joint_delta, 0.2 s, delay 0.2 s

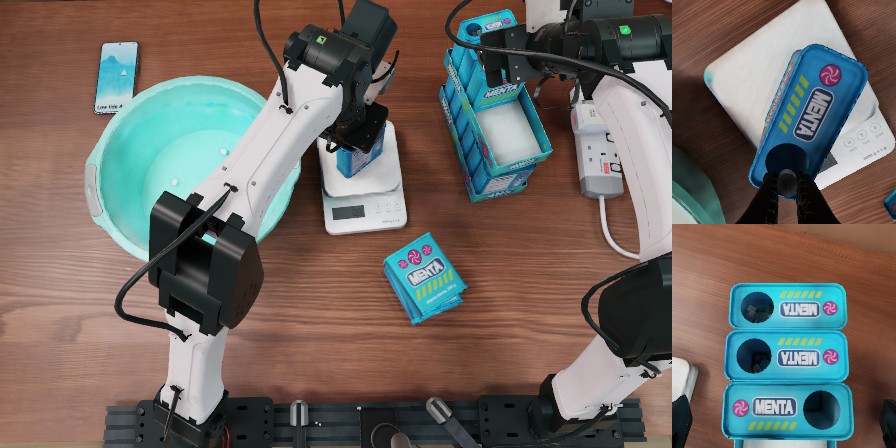R joints 5 106 103 -51 -7 -10, 481 -191 239, 57 17 -80, 28 -96 0, 88. L joints -30 123 115 -73 -1 -1, 398 32 153, 15 -9 -98, -47 -88 0, 8. Camera 25 43 903, 30 1 -95, -1 -100 -2

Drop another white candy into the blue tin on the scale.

R500500500500500500501 L500501506497500500492
